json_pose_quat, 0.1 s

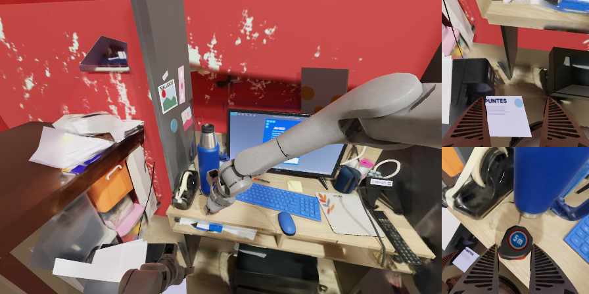R 551 64 30, 39 21 -90, 50 -87 2, 66. L 421 219 -203, 47 -1 -88, -2 -100 0, 119. Base. Camera 48 25 657, 85 1 -53, 1 -100 -1
{"right": {"position": [0.551, 0.064, 0.030], "rotation": [0.050, -0.940, -0.253, -0.224], "gripper": 0.066}, "left": {"position": [0.421, 0.219, -0.203], "rotation": [0.002, 0.970, -0.011, 0.243], "gripper": 0.119}, "base": [0.000, 0.000, 0.000]}

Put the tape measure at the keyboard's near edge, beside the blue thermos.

{"right": {"position": [0.537, 0.011, 0.031], "rotation": [0.051, -0.942, -0.248, -0.220], "gripper": 0.025}}
